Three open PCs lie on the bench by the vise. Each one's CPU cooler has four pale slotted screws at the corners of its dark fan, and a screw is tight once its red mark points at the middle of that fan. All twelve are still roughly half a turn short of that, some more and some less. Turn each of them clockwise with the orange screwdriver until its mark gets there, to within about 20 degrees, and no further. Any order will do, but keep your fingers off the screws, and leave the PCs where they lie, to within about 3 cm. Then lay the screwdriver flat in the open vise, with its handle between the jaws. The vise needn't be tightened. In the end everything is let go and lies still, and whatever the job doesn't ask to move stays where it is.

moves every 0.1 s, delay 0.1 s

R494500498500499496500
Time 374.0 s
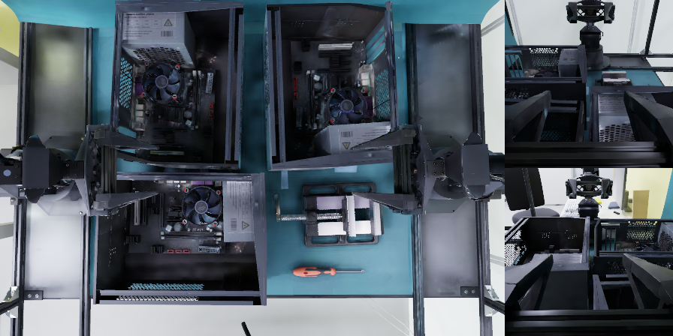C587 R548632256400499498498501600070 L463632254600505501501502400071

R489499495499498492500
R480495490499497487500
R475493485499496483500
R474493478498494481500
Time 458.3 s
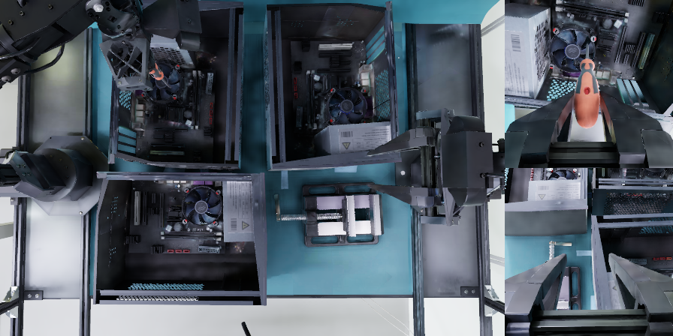C587 R550618256428569499500501600042 L457640302498600499510499401022

L501510493
L501511494
L501511495
L501511495
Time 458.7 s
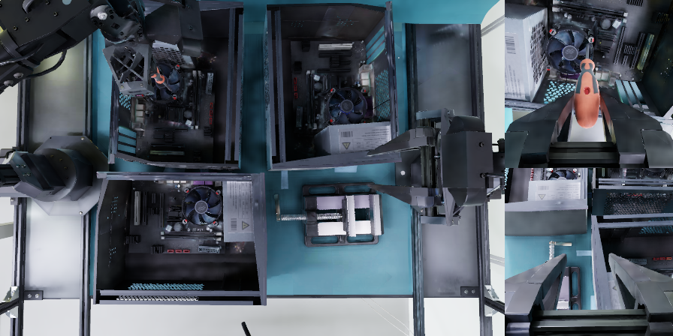C587 R550618256428569499500501600042 L458642302498600499510499401022

L501512495
L501510495
L500507495
L500505495
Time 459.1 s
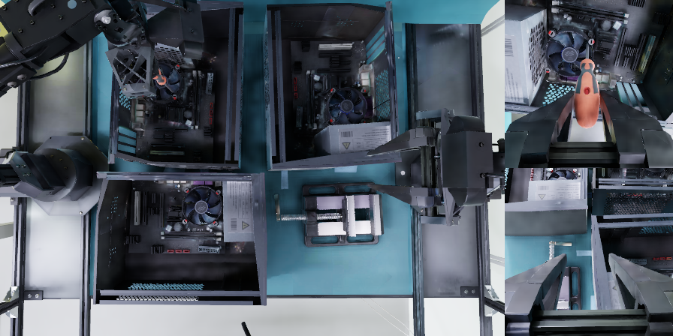C587 R550618256428569499500501600042 L458644302498600499510499401022

L501504495
L501504495
L501504495
L500503496
L500502497
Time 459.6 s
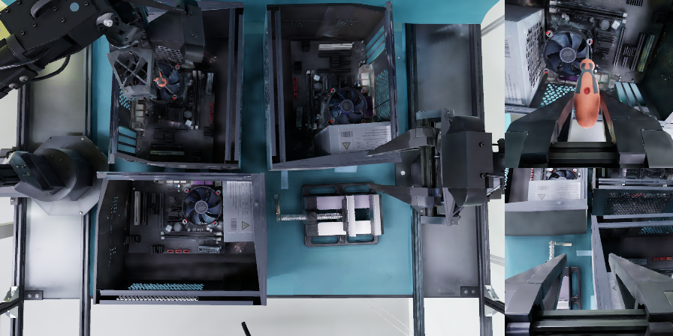C587 R550618256428569499500501600042 L458645301498600498509498400022

hold
hold
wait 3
L501503500501501499490
L502505500
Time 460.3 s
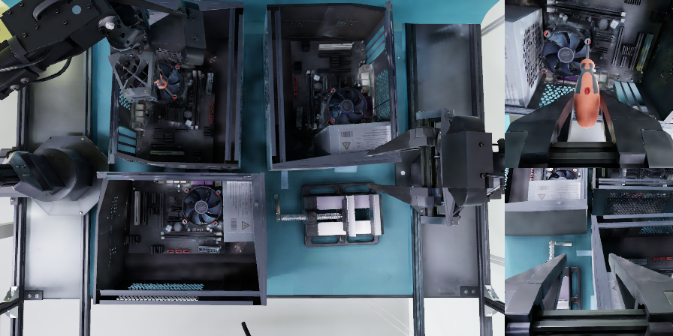C587 R550618256428569499500501600042 L458646301498600498509498400022

L502504499
L501503500
hold
hold
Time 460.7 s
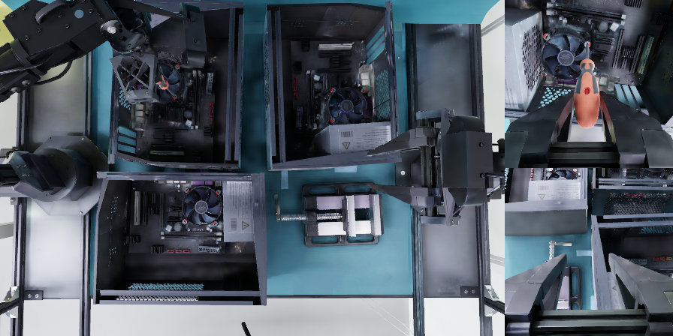C587 R550618256428569499500501600042 L458647300498600499508499400022

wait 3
L500502500
L500503500
L500505500
L500506500
L500504500
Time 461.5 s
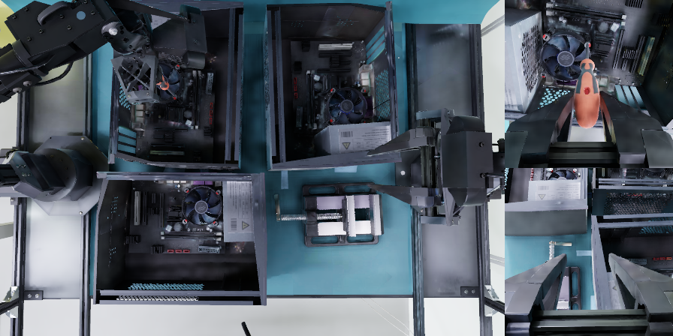C587 R550618256428569499500501600042 L458648300498600499508499400022

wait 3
L501501500
L502501500
L502501500500521500490
L502501501501543500490
L502501501501554500490
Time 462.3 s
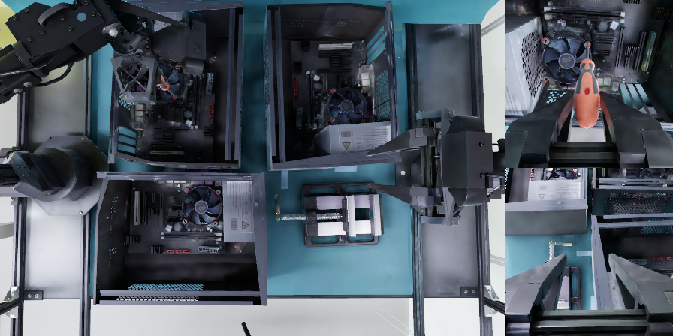C587 R550618256428569499500501600042 L458648300499600499483499401022

L502501500501555500490
L502501500501555500490
L501501501501556500490
L501501500501556501490
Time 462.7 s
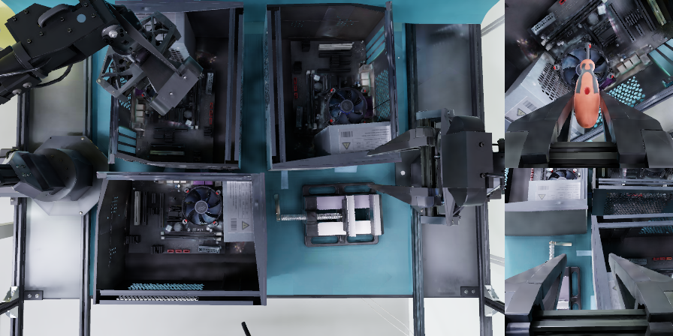C587 R550618256428569499500501600042 L458648299499600502422500438022

L501501500501556501490
L501501500501556501490
L501501500500555501490
L501501500500555501490
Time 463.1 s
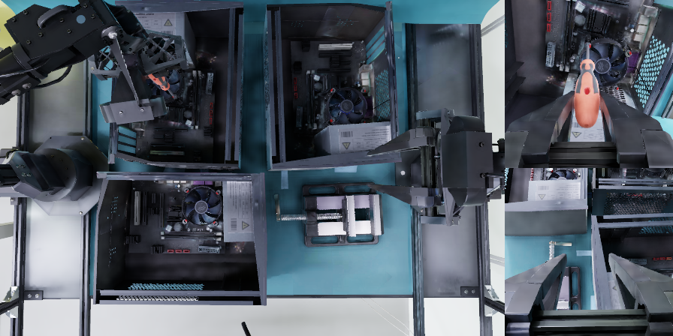C587 R550618256428569499500501600042 L457648299501600503400500507022

L501501500500555501490
L500501500501555501490
L500501500500555501490
L500496500500534500490
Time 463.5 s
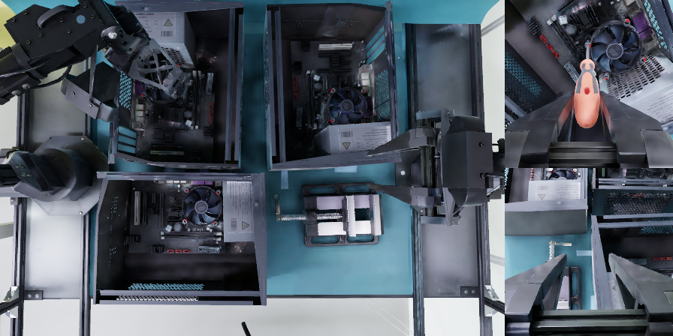C587 R550618256428569499500501600042 L456648300503600503430499572022

L499492500500513500490
L499488500
L500484501
L495484501500493500490
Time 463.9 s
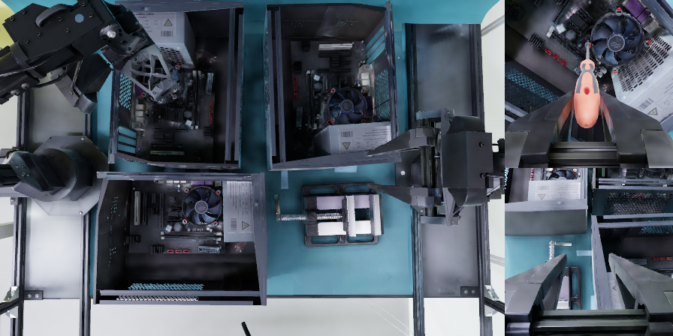C587 R550618256428569499500501600042 L456646300502600503439499579022

L490488501499484500490
L480489502500479500490
L471490503500477501490
L467494502499478501490
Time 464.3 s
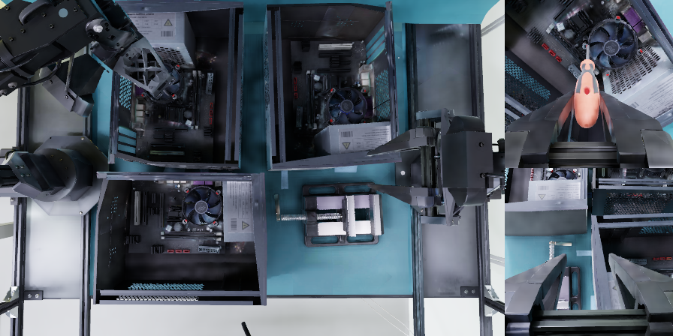C587 R550618256428569499500501600042 L452643299502600503424500565022

L469497502499481501490
L474498502499485501490
L484500501499490502490
L487500500499488502490
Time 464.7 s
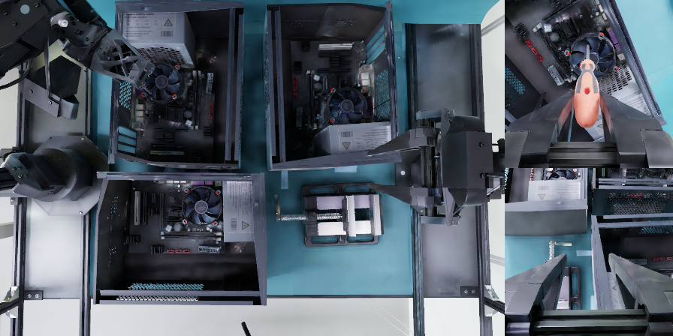C587 R550618256428569499500501600042 L444642299501600503413500550022

L487500501499485502490
L487500501499486502490
L491501502499470501490
L494502501499453501490
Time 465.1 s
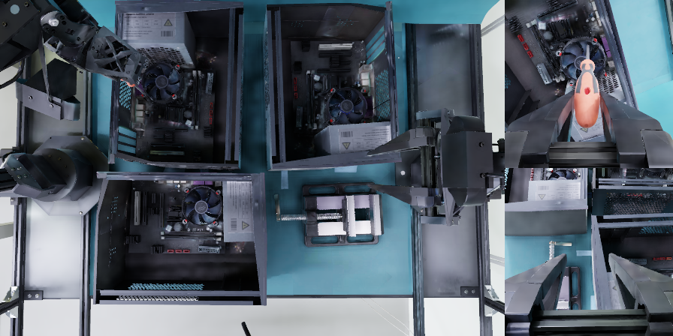C587 R550618256428569499500501600042 L441642299500600503404499529022

L496502501499443500490
L497502501499442500490
L498502501499442500490
L498502501499442500490
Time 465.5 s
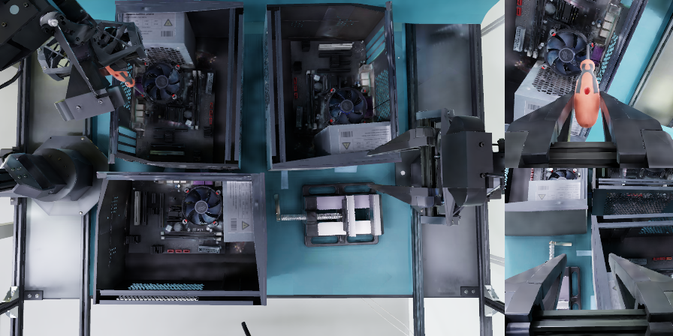C587 R550618256428569499500501600042 L442642299498600502410499457022

L498502501499442501490
L498502502499442501490
L499503501499442501490
L499503502500442500490
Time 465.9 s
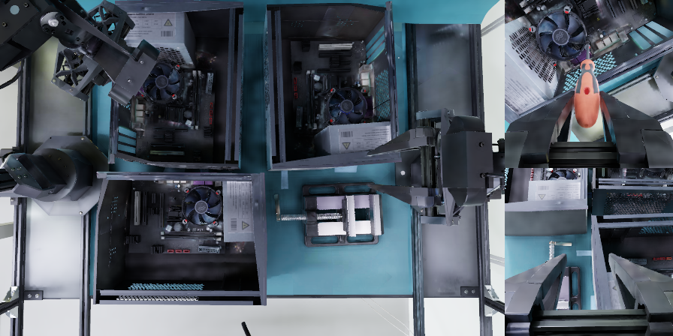C587 R550618256428569499500501600042 L442642299497600500455499411022

L499503502500442500490
L499503502499442501490
L499503502499442501490
L499503503499442501490
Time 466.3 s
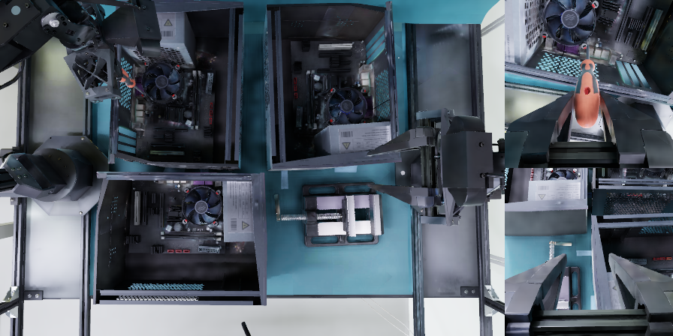C587 R550618256428569499500501600042 L443643300498600498537499407022

L499503503500442500490
L499503503500442500490
L498503503500442500490
L498502503500442501490
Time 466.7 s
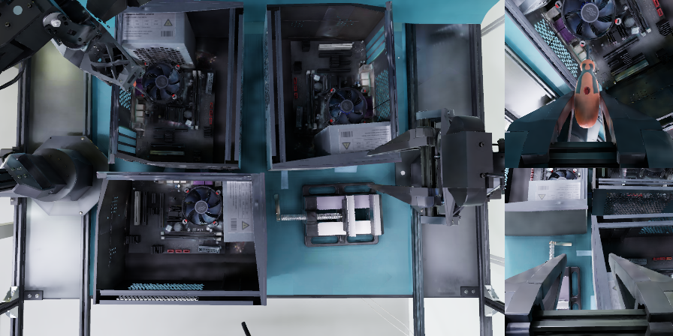C587 R550618256428569499500501600042 L442643301500600498590499457022

L498502503499442501490
L498502503500442500490
L498502503500442501490
L498503503500442501490
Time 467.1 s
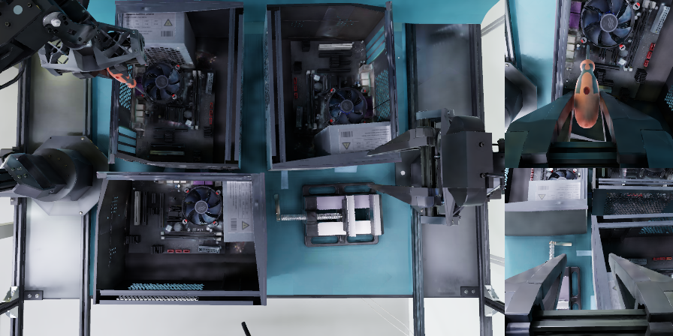C587 R550618256428569499500501600042 L441644302501600498595499530022

L497503502500463501490
L497505502500485501490
L497504503500496501490
L497502503
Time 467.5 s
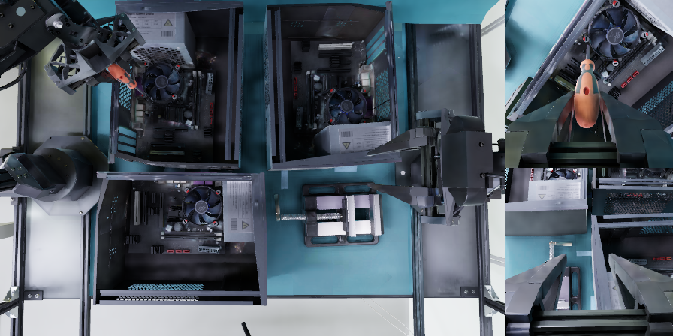C587 R550618256428569499500501600042 L441645301502600499582499558022

L497501502
L497501502
L497501502
L497500502
L497500502
L498500502
hold
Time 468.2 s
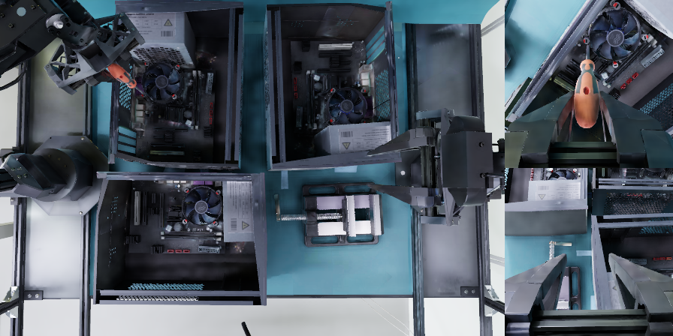C587 R550618256428569499500501600042 L440645302501600499581500559022

hold
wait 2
L499498502499494500490
L497496504500487500490
L498498504500490500490
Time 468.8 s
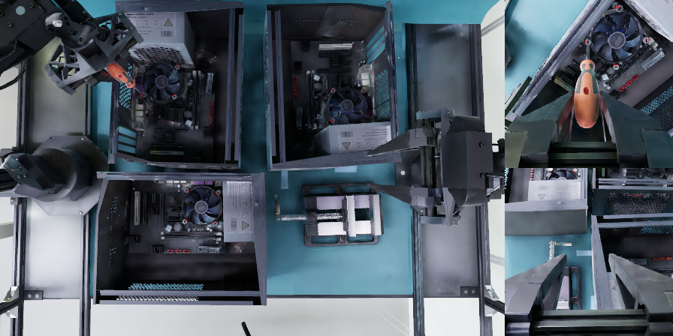C587 R550618256428569499500501600042 L439645302501600498576501565022

L500501502500496499490
L501504501
L502506500
L501506499
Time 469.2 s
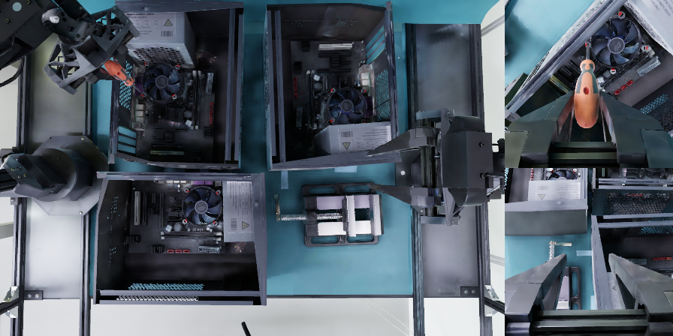C587 R550618256428569499500501600042 L439646303501600499574500568022

L500504499
L500503499
hold
L501502499
L500502498
hold
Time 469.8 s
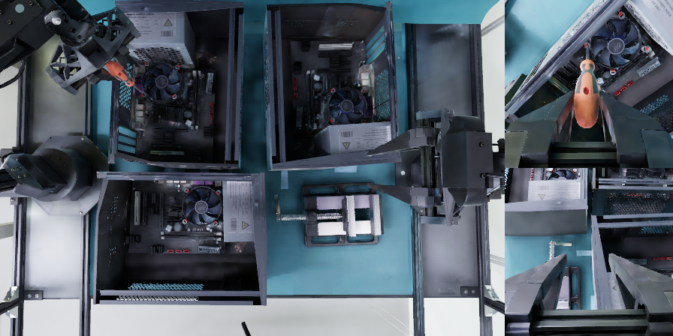C587 R550618256428569499500501600042 L439646303502600498574500568022

hold
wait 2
L501501500
L501502500
L500504500
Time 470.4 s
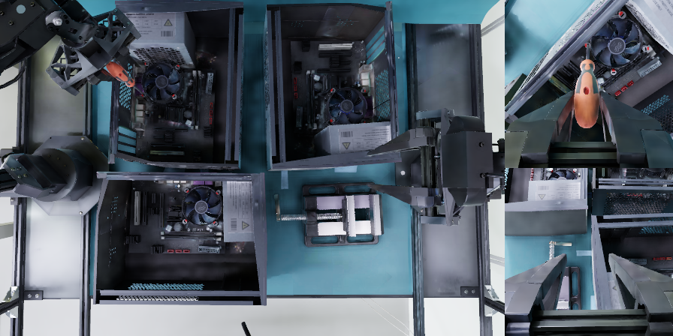C587 R550618256428569499500501600042 L439647303502600498574500568022

L500506500
L500504500
L500502500
hold
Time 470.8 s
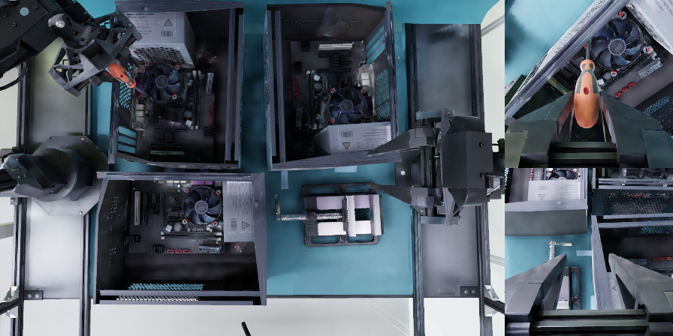C587 R550618256428569499500501600042 L439648303502600498574500568022

hold
hold
L500501500
L500502500
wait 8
L500501501
L499501502500499501490
L499501502500522501490
L499501502500546501490
L499501502500559501490
L499501502500561501490
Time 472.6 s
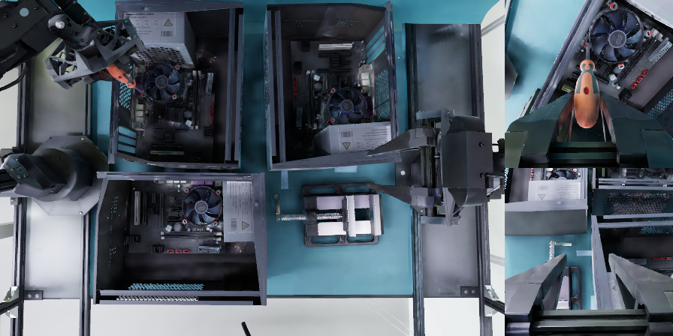C587 R550618256428569499500501600042 L439648303501600498596499527022

L500501502499561501490
L500501502499561501490
L500500502499561500490
L500500502500562500490
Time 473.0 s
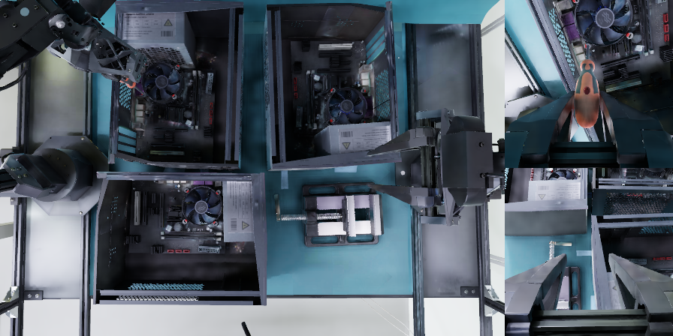C587 R550618256428569499500501600042 L440648303499600497586499449022

L500500502500562500490
L501501501499561500490
L501501501499561500490
L501501501500561501490
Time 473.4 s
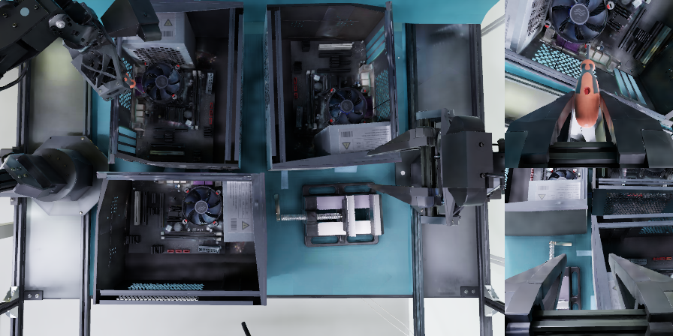C587 R550618256428569499500501600042 L441648302498600498531498405022

L501501501500562501490
L501501501499562500490
L501501501499562500490
L501501500499561500490
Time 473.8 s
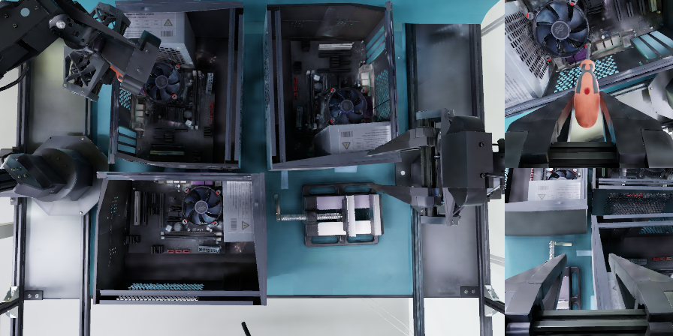C587 R550618256428569499500501600042 L440648301497600500444498417022

L501497499499538501490
L500493499500515501490
L501489499500503500490
L501485499
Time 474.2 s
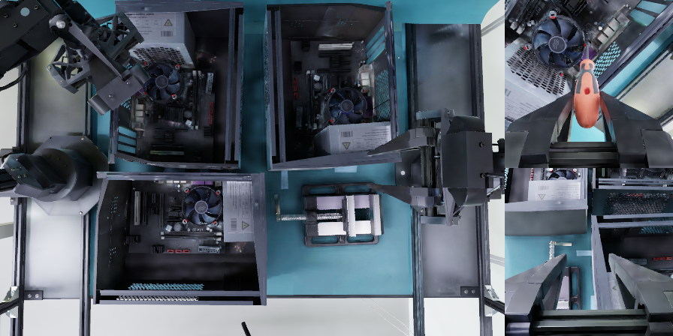C587 R550618256428569499500501600042 L440647301496600500421497439022

L502485503502493499490
L503487506504486498490
L504490515506481497490
L505490522506480496490
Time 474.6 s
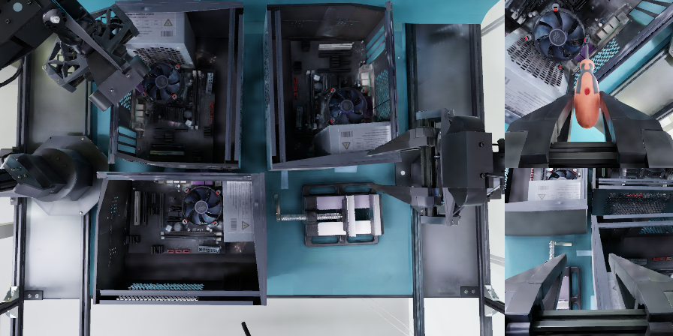C587 R550618256428569499500501600042 L440645302496600503430499429022

L505492526506480496490
L505494524506482497490
L505494520505485497490
L505494513503492498490
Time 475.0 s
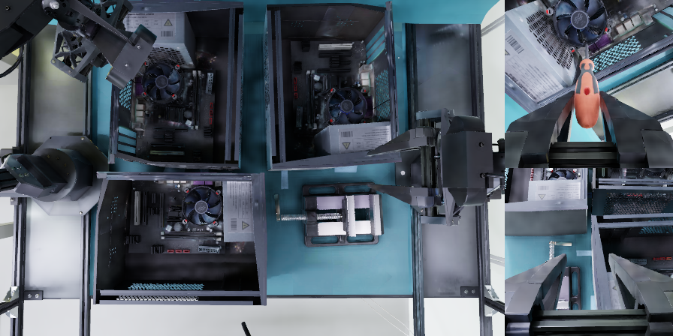C587 R550618256428569499500501600042 L441644310497600508447505415022

L504494511504489498490
L504495510505483497490
L504496507504464494490
L504496504503449492490
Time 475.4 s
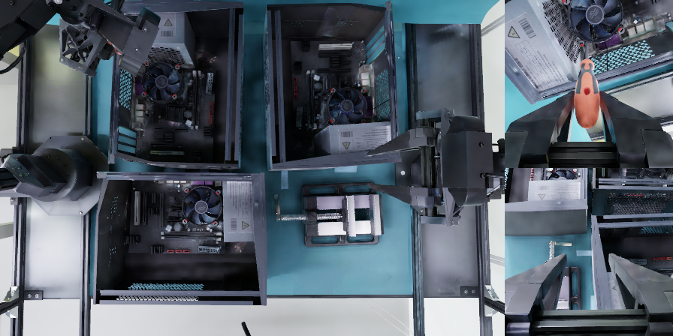C587 R550618256428569499500501600042 L441644313497599511470509405022

L504496502502441491490
L503497501501440491490
L503497501501441491490
L503498501501441491490
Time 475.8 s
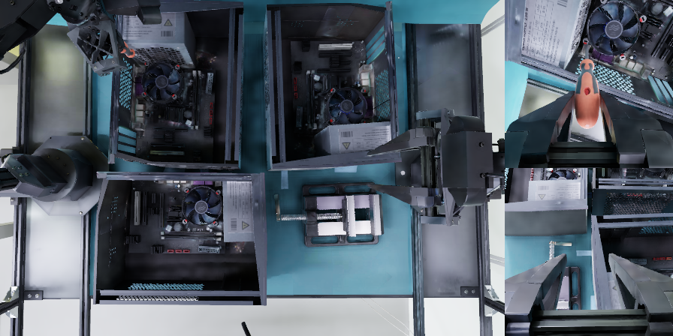C587 R550618256428569499500501600042 L442644315498599510547510412022

L503498502501440491490
L502499501501440491490
L502498501501440491490
L501499501500440491490
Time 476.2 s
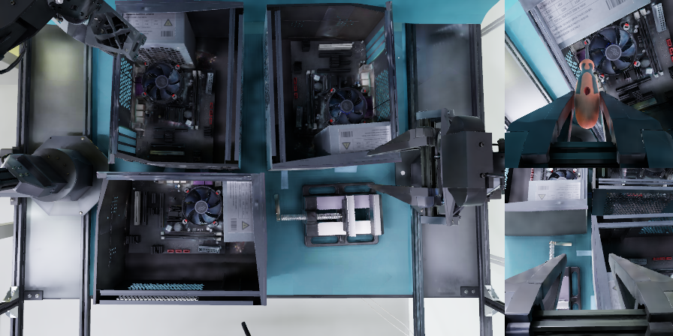C587 R550618256428569499500501600042 L441644316500599510592504462022

L501501501500462494490
L500504501500484498490
L500505501501497500490
L500505501
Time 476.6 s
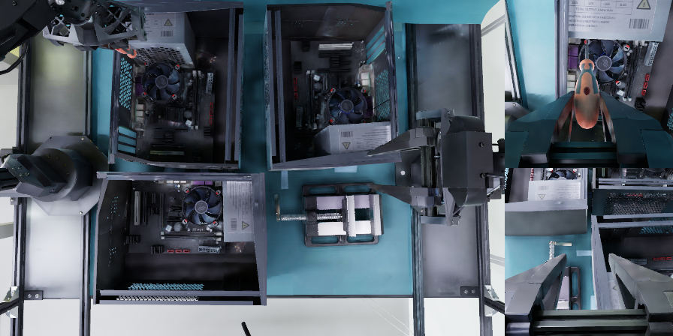C587 R550618256428569499500501600042 L441645316501599510600498504022

L500503501
hold
hold
L501498501
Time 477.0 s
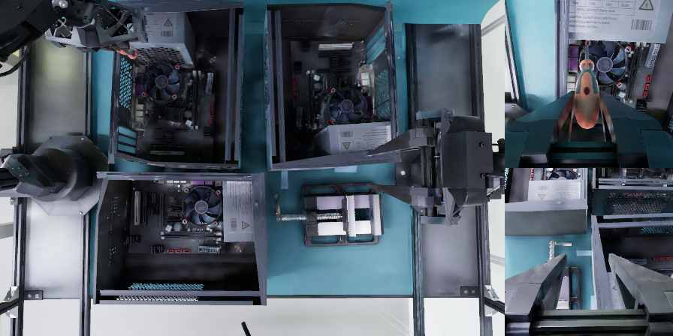C587 R550618256428569499500501600042 L441646316501599511600499504022

L501498501
L501498500
hold
L501498500
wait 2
L502500500
L503501500501501499490
L503501500
L502501500
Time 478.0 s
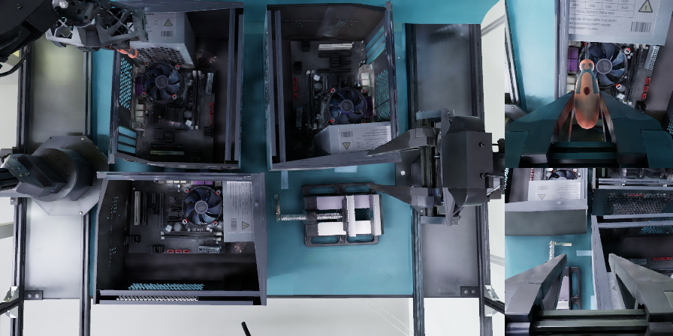C587 R550618256428569499500501600042 L441646316502599512600498504022

hold
hold
hold
hold
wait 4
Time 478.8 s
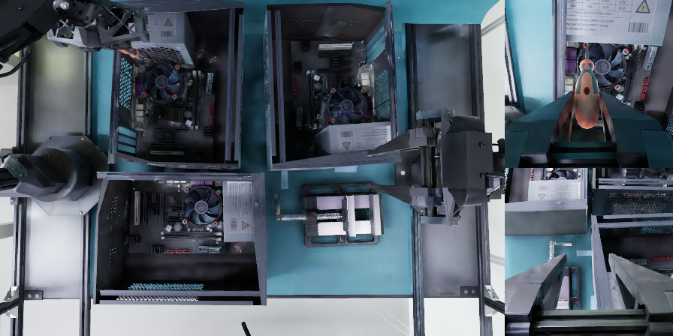C587 R550618256428569499500501600042 L441647316502599512600498504022

hold
hold
L499501499
L498503500499499500490
L499502500
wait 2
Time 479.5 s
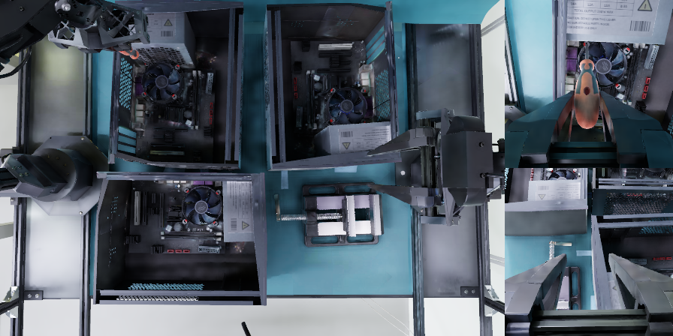C587 R550618256428569499500501600042 L441647316502599511600498504022

hold
L498501501
L498502501
L498501501
L498501501
L498501502
L498501502
L498500502
L498500502
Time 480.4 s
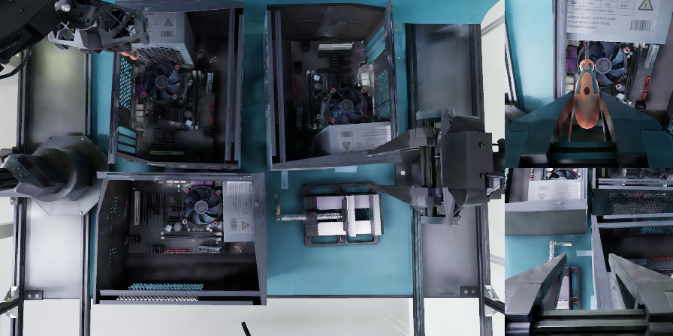C587 R550618256428569499500501600042 L441647316502599511600498504022

hold
hold
hold
hold
L500500501
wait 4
L501501500
L501502500
L501505500
L500507500
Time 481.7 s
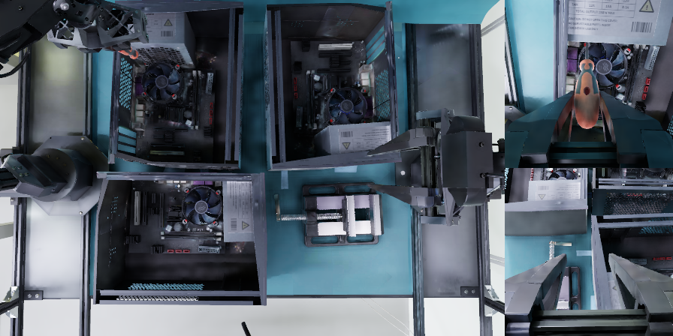C587 R550618256428569499500501600042 L441648316502599511600498504022

L500506500
L500504500
L500503499
L500503499
L500503499
L500503500
L500503499
L500502499
L500503499
L500503499
L500503499
L499502500
L499502501500499500490
L499502501500520503490
L498502501500541506490
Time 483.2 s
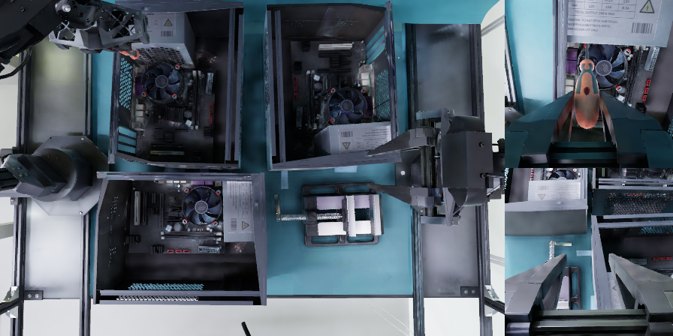C587 R550618256428569499500501600042 L441648316502599511600498496022

L499502501500553508490
L499502501500555508490
L499501501500556508490
L499501501500556508490
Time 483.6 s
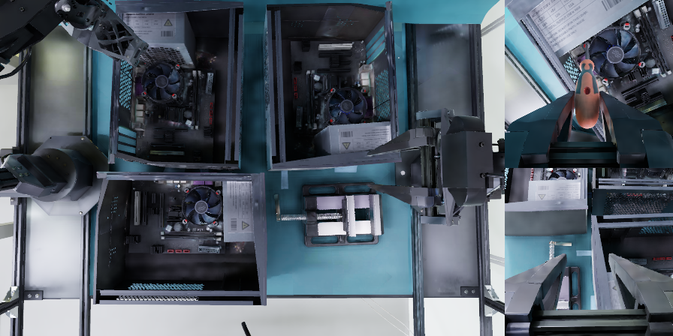C587 R550618256428569499500501600042 L441649316500599511572507431022

L500501501501555508490
L500501501501555508490
L500502500500556509490
L500502500500557509490
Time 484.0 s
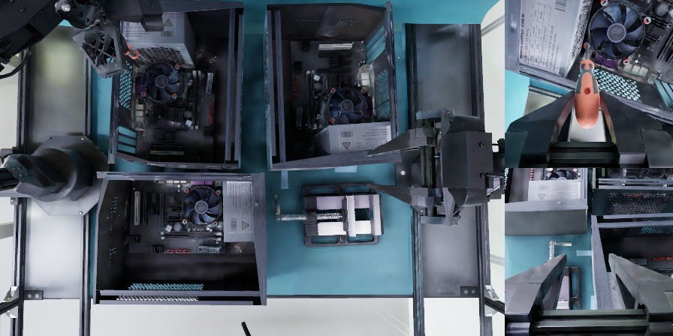C587 R550618256428569499500501600042 L442649315499599512507512401022

L501502500500557509490
L501502500500556508490
L501498499500535505490
L501493499500514502490
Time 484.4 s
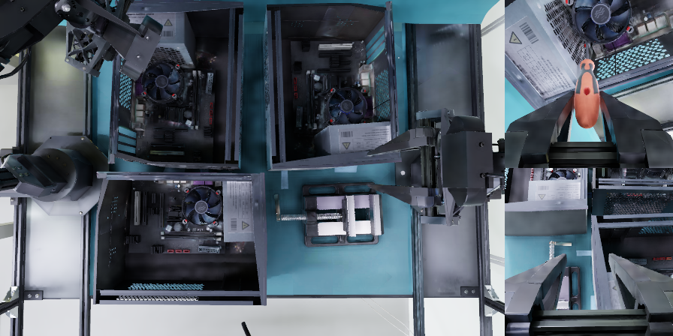C587 R550618256428569499500501600042 L441649315498599514448511415022

L501488499
L501484499
L506484503496493500490
L511484507493486500490
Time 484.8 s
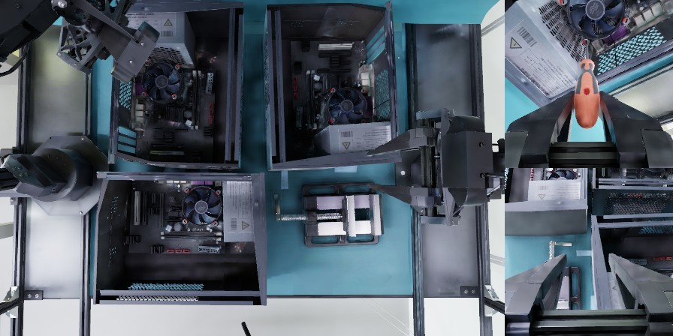C587 R550618256428569499500501600042 L441645315496599513443508418022

L512489510491482501490
L511492509491484500490
L509494507493487500490
L506495503497471498490
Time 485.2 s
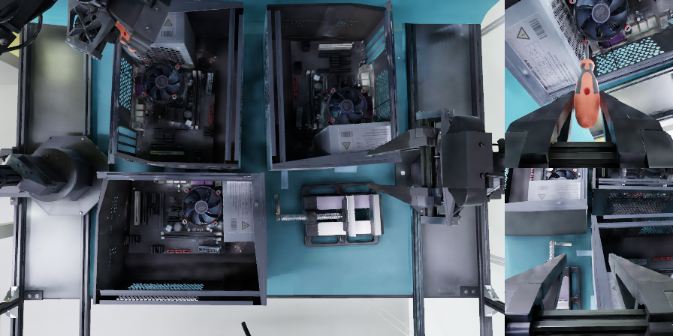C587 R550618256428569499500501600042 L444644319492600501461498408022

L504496500500455498490
L504496499502446498490
L504496499503444498490
L504497499503444498490
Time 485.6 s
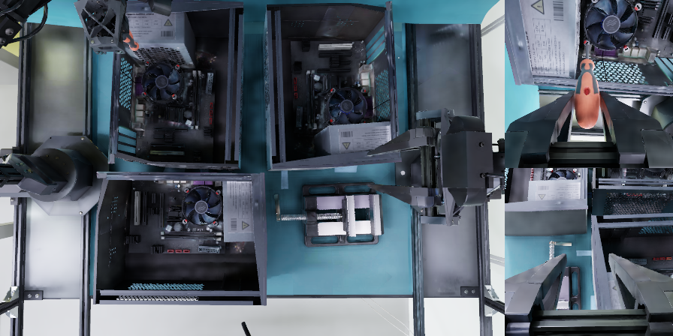C587 R550618256428569499500501600042 L444644320492600498515499401022

L504497499503444498490
L503497499503443498490
L503497500503443498490
L502498500503443498490
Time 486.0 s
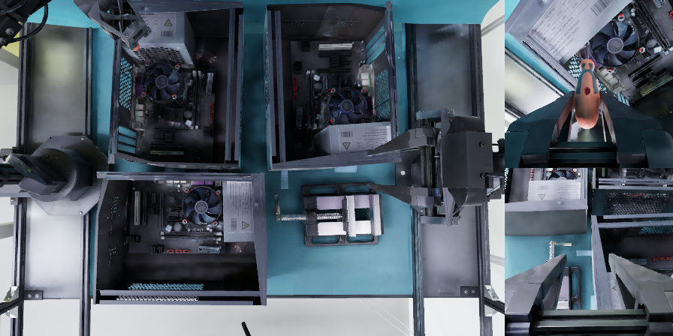C587 R550618256428569499500501600042 L444644321495600497583503445022

L502498500503444499490
L502498499503444499490
L501499499502443499490
L501499499503444499490
